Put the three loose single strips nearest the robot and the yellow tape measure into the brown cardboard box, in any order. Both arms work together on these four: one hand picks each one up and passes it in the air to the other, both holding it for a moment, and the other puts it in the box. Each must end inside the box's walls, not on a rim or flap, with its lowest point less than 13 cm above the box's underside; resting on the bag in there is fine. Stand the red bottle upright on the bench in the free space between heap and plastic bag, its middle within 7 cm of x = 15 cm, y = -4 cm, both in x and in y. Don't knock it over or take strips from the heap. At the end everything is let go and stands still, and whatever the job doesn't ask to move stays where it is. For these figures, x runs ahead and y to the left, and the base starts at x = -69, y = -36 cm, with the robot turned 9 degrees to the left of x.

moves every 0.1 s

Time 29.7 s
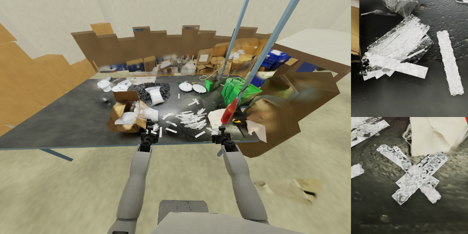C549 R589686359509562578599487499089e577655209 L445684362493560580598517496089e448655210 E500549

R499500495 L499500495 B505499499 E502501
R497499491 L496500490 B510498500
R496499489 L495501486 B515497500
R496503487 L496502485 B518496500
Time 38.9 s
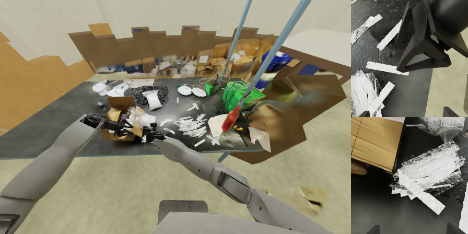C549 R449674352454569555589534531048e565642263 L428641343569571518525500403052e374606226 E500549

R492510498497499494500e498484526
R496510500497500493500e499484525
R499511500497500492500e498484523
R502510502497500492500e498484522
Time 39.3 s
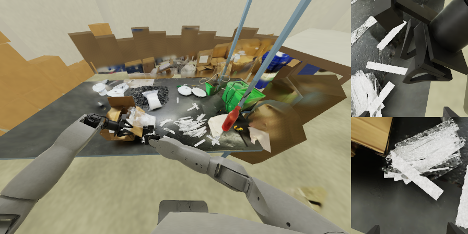C549 R447680350461577550592527530048e564636272 L428641343569571518525500403052e374606226 E500549

R504509503498501493500e499484520
R506509504498501493500e500485519
R508509505498501493500e500486517
R509508506499502493500e499487516
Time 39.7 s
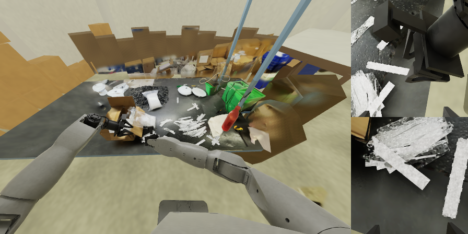C549 R450685349470583548594518528048e564630279 L428641343569571518525500403052e374606226 E500549

R509506506499502494500e500488514
R509505505499501495500e500489512
R509504506500501495500e500490511
R509504506500502496500e500491509
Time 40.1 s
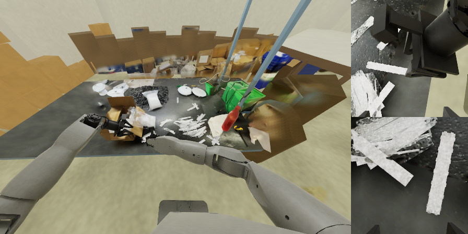C549 R453689350477585547596511526048e564627283 L428641343569571518525500403052e374606226 E500549

R507503505500502497500e500493507
R505501504500501498500e500495505
R503500503e499497503
R501500502e499498502
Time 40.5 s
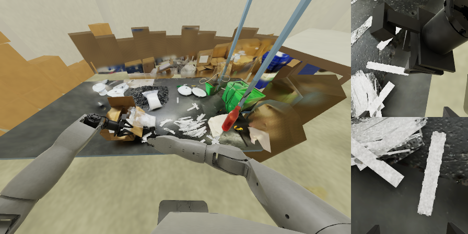C549 R454689351480586547596509525048e564625285 L428641343569571518525500403052e374606226 E500549

hold
hold
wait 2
R501503502499501500500
R502507502499502500500
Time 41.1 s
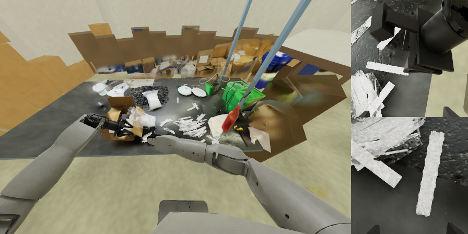C549 R455690352481586547597508524048e563625285 L428641343569571518525500403052e374606226 E500549

R503519505500505499500
R504529507500508500500
R504538507500509500500
R504544503499508499500e479504492
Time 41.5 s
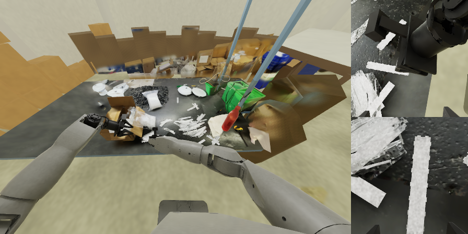C549 R457701357486586549599508513048e559626283 L428641343569571518525500403052e374606226 E500549

R502539500499505499500e481502494
R499528500
R498518501
R499516499
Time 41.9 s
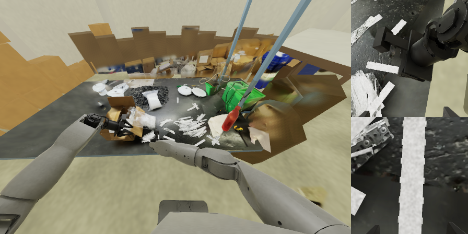C549 R457712357488586549599508510048e553627280 L428641343569571518525500403052e374606226 E500549

R500513498
R500511498
R499511497
R499510497
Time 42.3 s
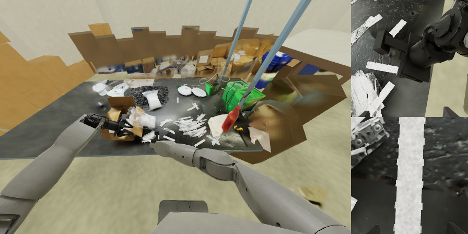C549 R457716357488586549599508510048e551627280 L428641343569571518525500403052e374606226 E500549

R499509497
R500508498
R500507498500500500494
R500505497499500500494
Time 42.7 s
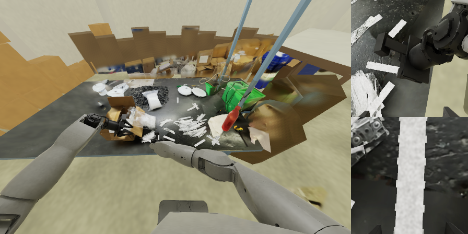C549 R457717357488586550599508510044e549628279 L428641343569571518525500403052e374606226 E500549

R500505497499500500460
R500505497499500500460
R499505496499499500473
R502505497499500499482
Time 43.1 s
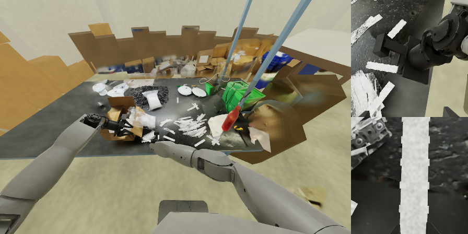C549 R456717358488586550599508510018e549628279 L428641343569571518525500403052e374606226 E500549

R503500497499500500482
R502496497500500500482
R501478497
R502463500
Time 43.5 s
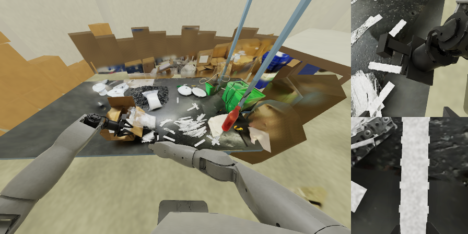C549 R456713354488587549599508510018e553627280 L428641343569571518525500403052e374606226 E500549

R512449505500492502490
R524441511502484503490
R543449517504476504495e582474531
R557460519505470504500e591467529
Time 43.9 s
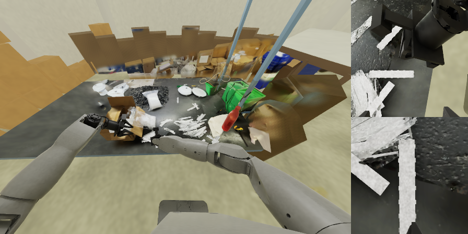C549 R460696355474585546595513529000e569623286 L428641343569571518525500403052e374606226 E500549

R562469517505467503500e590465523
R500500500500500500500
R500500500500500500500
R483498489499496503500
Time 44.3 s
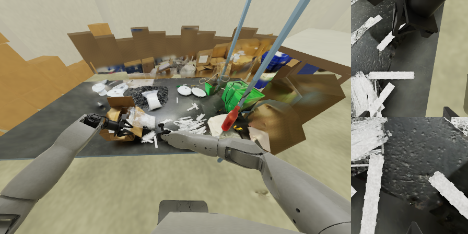C549 R467692360468583546591513539000e579619290 L428641343569571518525500403052e374606226 E500549

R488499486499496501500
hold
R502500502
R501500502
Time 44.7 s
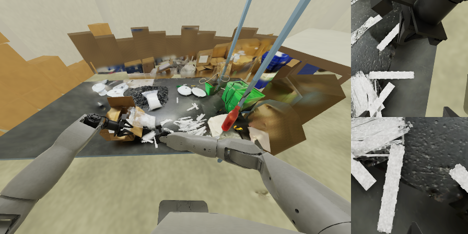C549 R465692357467583545590513541000e579619290 L428641343569571518525500403052e374606226 E500549

hold
hold
hold
hold
R498503498500500500514
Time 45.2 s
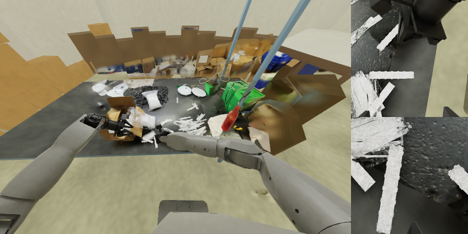C549 R465692358467583545590513541001e578620290 L428641343569571518525500403052e374606226 E500549

R495506497499501499508
R486516492499504497524
R475523486499506496517
R467530480498505498528
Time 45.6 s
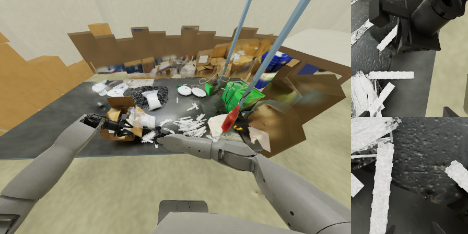C549 R462699357475585547594508534029e570622288 L428641343569571518525500403052e374606226 E500549

R467535478497505498519
R481534487498503498510
R493530494
R499522499e489510488
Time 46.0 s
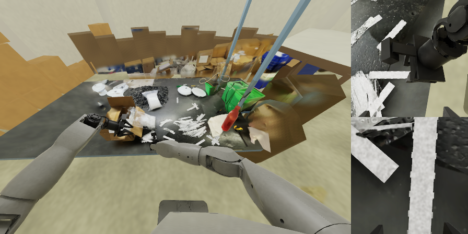C549 R454711352477586545594509532043e558626283 L428641343569571518525500403052e374606226 E500549

R504517503e492509489
R500511498
R497507495
R495502496
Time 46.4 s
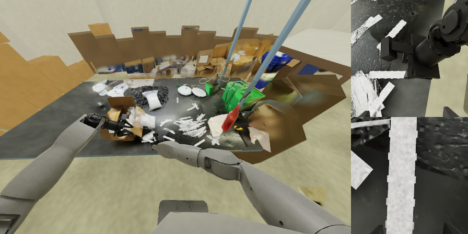C549 R456716353478586545595508531043e557628280 L428641343569571518525500403052e374606226 E500549

R496500498
R498500499
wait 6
R500502500
R500504500
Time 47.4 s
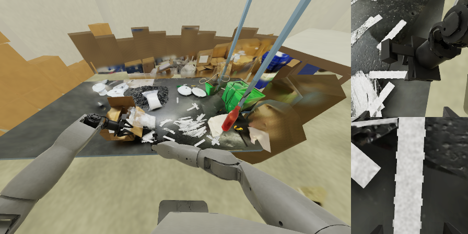C549 R455716353478586545595508531043e556628280 L428641343569571518525500403052e374606226 E500549

R500505500
R500505500
R500506500
R500505500
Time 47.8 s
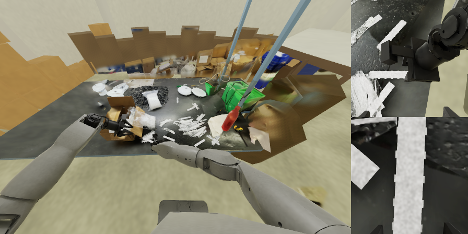C549 R455717352478586545595508531043e555628280 L428641343569571518525500403052e374606226 E500549

R500500500
R500500500
hold
hold
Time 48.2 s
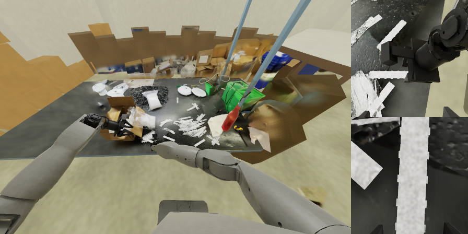C549 R455717353478586545595508531043e555628280 L428641343569571518525500403052e374606226 E500549

hold
R501502500
R501503500
R501504500
R501505500
R501505500500500500460
R502505499500500501460
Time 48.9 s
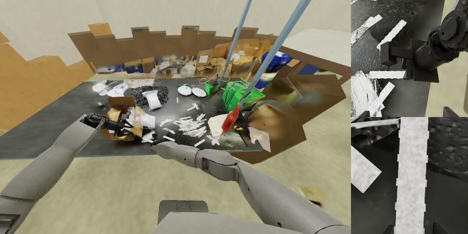C549 R454717353478586546595508531023e554628280 L428641343569571518525500403052e374606226 E500549

R503504497499499500472e504505495
R502502497499500500482
R503500496499500500482
R503495499500500500482
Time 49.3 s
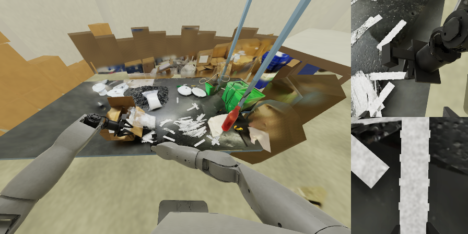C549 R454717352477586546594508532018e555629279 L428641343569571518525500403052e374606226 E500549

R504480501
R505466502
R512452506500494502490
R522444511502489502490
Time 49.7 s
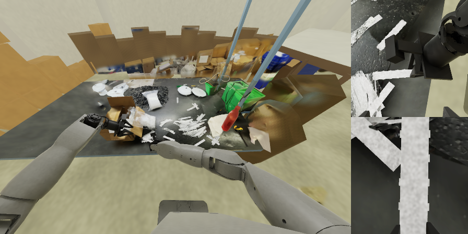C549 R454704348473586542592510538018e564628281 L428641343569571518525500403052e374606226 E500549

R540452520504483503490
R552464524504478504490
R556476521504476503490e569467521
R555479518504476503490e564467517
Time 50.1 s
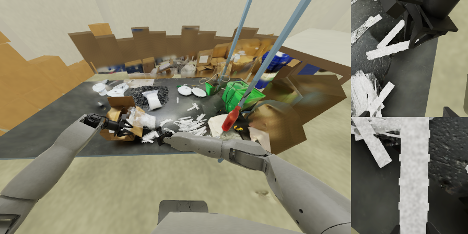C549 R468692353455582535576515563018e587618289 L428641343569571518525500403052e374607226 E500549

R552479518504477503490e556467513 L504501501
R548479520504480502490 L508502502
R544481520504482502490 L523505506
R539481517504482503490 L535506510
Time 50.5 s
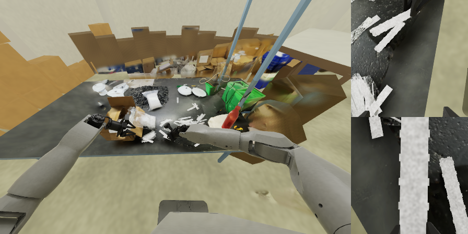C549 R485686356442578522552515584018e604607293 L434644344568571517525499403052e376609228 E500549

R537480516504482503490e528482500 L553507515
R537479517504482503490e525487497 L563508518
R540481518503482504490 L570508521
R545489513502481502490 L572507522
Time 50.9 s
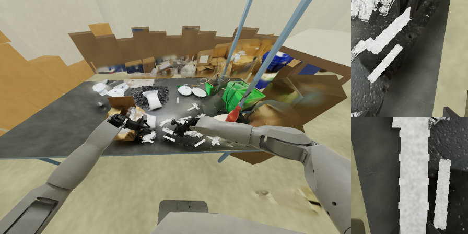C549 R497679358433574505523515596018e613599293 L458650349568571517525499403052e387620238 E500549

R546485517504480503490e517486499 L572507523
R543476521505479504490e513491498 L572508523
R543477520504479505490 L568509522
R546485514503478504490 L565509521
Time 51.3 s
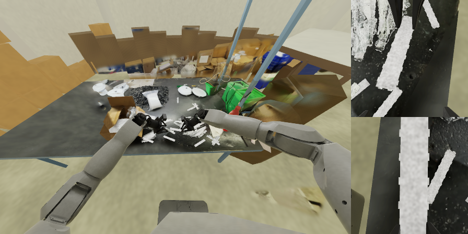C549 R513671363429569484489511599018e618595294 L487655356569571517524500403052e403629249 E500549

R539486515503481503490 L553506517
R532484515504485502490e498500501 L542503515
R519487511503491502490e498506498 L525502509
R508493506501496502490 L511500508
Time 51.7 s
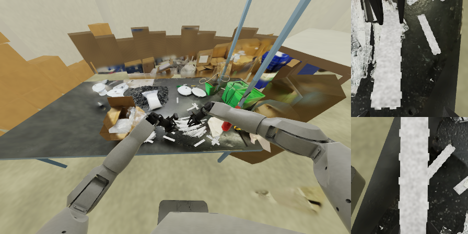C549 R525664369430568475471505596018e617593295 L503657360570570516523500403052e414633256 E500549

R506506497 L503500504
R502505497 L499500503
L498500502
R499498501 L498500502
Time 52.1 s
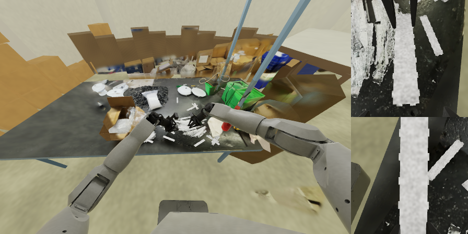C549 R526667367431568473470507595018e617593295 L503657361569570517524500403052e415633256 E500549

R499498501 L499500502
R499498501
R499498501
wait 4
L503502501500499501500
L507504501500497501500
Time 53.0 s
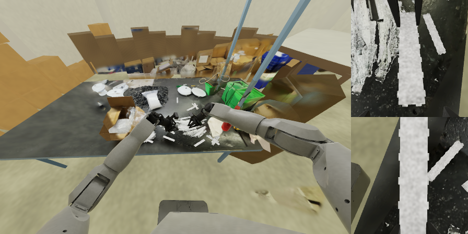C549 R526667367431568473469506595018e617593295 L503658362568571519526501403052e416634257 E500549

L515509502
L521515502500498500500
L518514501
L512509500
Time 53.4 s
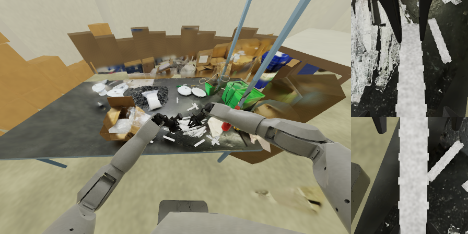C549 R526667367431568473469506595018e617593295 L510662363567571521528501404052e420636257 E500549

L504505500500500499460
L499503500500500500460
L499502499500500500464
L499501500500500500482
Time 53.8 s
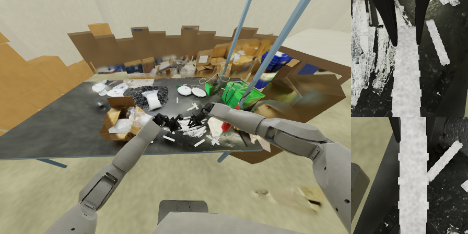C549 R526667367431568474469506595018e617593295 L510662363568571520528501404018e421636258 E500549

L499501500500500500482
L498502499500500500482
L499501500
hold
R500500499500500500528
R500500499500500500528
R501500500500500500523
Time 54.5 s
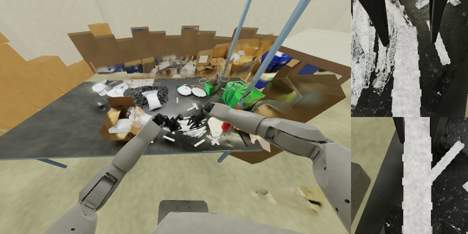C549 R526666367432568473469507595043e617594295 L510663363568571520528501404018e421636257 E500549

R501500502500501500505
R503498502e501505497 L496500500
R505495503e502505496 L492500501500498500490
R509491505500503499500 L476500504500495501490
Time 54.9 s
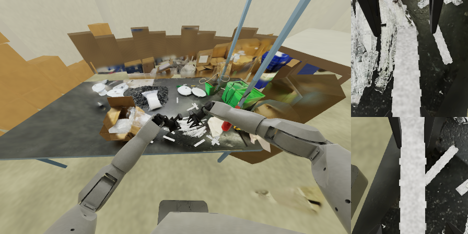C549 R526663369431567474469505595045e617594294 L508663364567571522530501405018e420636256 E500549

R514490505499505497500 L464501505499493501490
R496499502499513494500 L446501507499490501490
R476512499499520491500 L436500510499488501490
R460518491499520491500 L430502509498487501490
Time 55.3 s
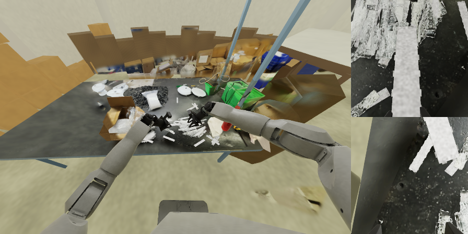C549 R523665371434575489492508599045e620594293 L486662369563571532544501410018e413635251 E500549

R451521486499519491500 L428503509498487502490
R450525483497519491500 L429503509498486501490
R451526483497520491500 L428504509498486501490
R454528486498519492500 L429504509497487501490
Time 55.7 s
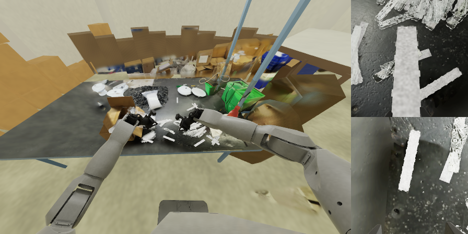C549 R506674369445583508524507597045e612602292 L457662374555572542560501420018e404632246 E500549

R456531485498517493500 L429504509497487501490
R471535487497509496500e473518499 L428501511498486501490
R486537488497502499500e482509501 L428500511498486501490
R500526498 L429502510498486501490
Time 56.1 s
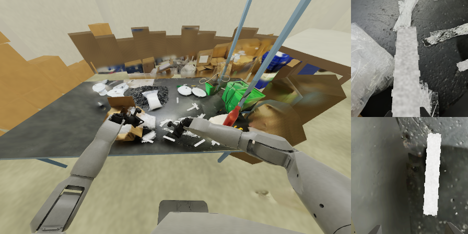C549 R494688362450586509534510593045e603610291 L428662380545574550575500433018e399629244 E500549

R505508509 L428502511498486501490
R501500505 L429501511498486501490
L430499512499486501490
Re501494504 L432496514499487501490
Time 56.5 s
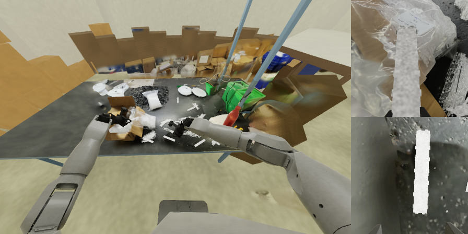C549 R496689364450586511536509593045e602610291 L400664384533576556586500449018e396625246 E500549

Re501493505 L433496514499487501490
R501498502 L444508513500489500490
R500498503 L455520511501492500490
L478533506500496500490
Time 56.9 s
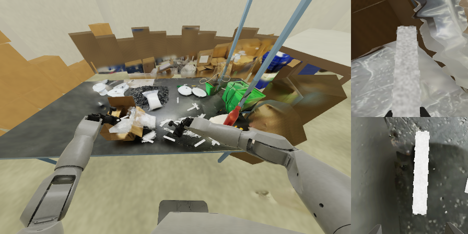C549 R496689364450586511536509593045e602609292 L376669388523576561593501463018e395622251 E500549

L498539503
L508536501
L509527502
L503513503
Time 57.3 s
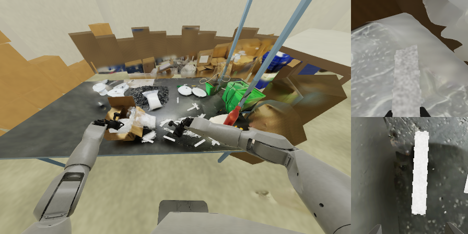C549 R496689364450586511536509593045e602609292 L378683388524577560592500462018e399624253 E500549

L501504504
L501500503
L500499502
L501499502
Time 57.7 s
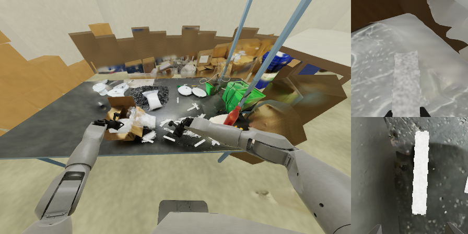C549 R496689364450586511536509593045e602609292 L377683388524576560593500462018e400624254 E500549

L501499502
L501498502
L501499502
L501499501
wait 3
R499503501 L501500500500500500524
R499507501 L501500500500500500524
R496519502 L501500500500500500520
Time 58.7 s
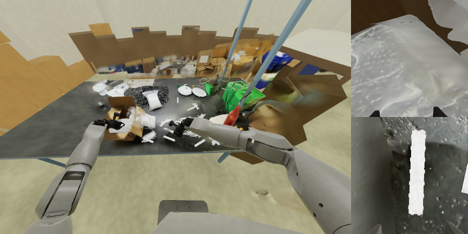C549 R496691366450586512537508593045e601609292 L377683388524576560593500462039e400624254 E500549

R493529502 L500500500
R490537502500500499500 L500498500
R489543498 L500495500
R491540495 L500486500
